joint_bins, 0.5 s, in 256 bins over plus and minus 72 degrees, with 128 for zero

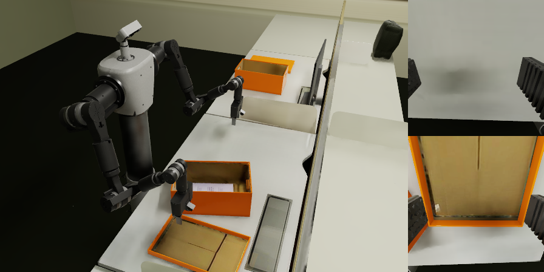R joints -69 74 101 -108 13 130 -6, 483 -439 177, 1 -1 -100, -2 -100 1, 80. L joints -110 -90 103 -108 -4 130 -16, 473 440 167, -4 3 -100, 1 -100 -3, 80. Camera 963 -1468 1380, -29 77 -56, 94 35 0

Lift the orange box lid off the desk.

128 128 128 128 128 128 128 255 127 128 129 130 116 118 140 255
